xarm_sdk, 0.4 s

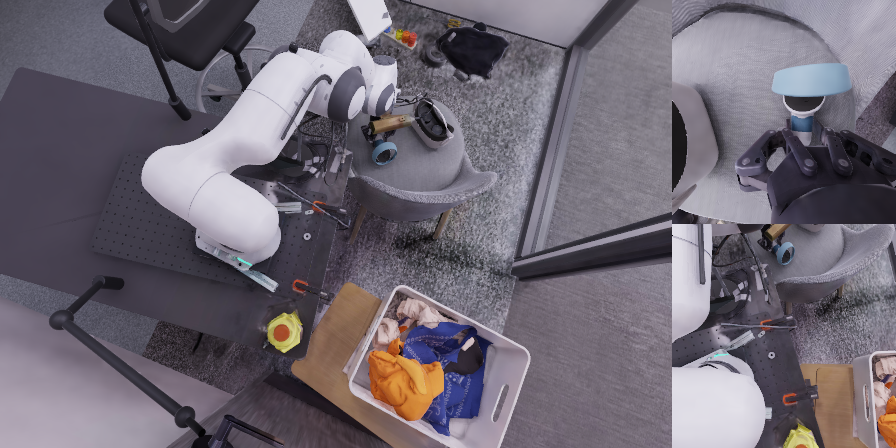R 252 528 -154, 14 -28 -95, -87 -49 2, 43. Camera 266 -134 1094, -7 24 -97, 96 26 0
arm.set_servo_cartesian([252.5, 528.5, -153.6, 178.9, -18.0, -60.2])
arm.set_gripper_position(419)

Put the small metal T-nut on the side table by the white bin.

arm.set_servo_cartesian([252.7, 532.0, -158.0, 180.0, -18.2, -60.0])
arm.set_gripper_position(630)
